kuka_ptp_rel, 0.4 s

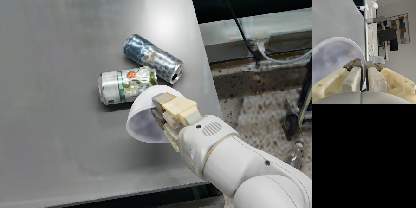R joints -33 7 57 92 29 13 -117, 582 -37 190, 79 53 -29, 35 -1 94, 6. Camera 171 22 938, 48 -6 -87, -13 -99 0

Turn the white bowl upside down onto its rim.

PTP_REL {A1 -20.96, A2 21.49, A3 32.06, A4 2.70, A5 -10.46, A6 -14.60, A7 -28.87}
GRIP(0.0)
